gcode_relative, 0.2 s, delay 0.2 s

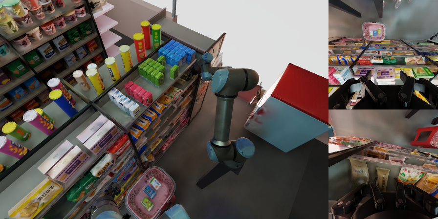R 637 -682 -68, 41 7 -91, -18 98 0, 56. L 382 358 314, 48 1 -88, -1 100 0, 88. Camera 159 252 1055, 33 -41 -85, -78 -62 0

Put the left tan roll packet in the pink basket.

T1 G91 G1 X12.4 Y1.8 Z-25.6 A0.5 B0.3 C-0.3 S50.3
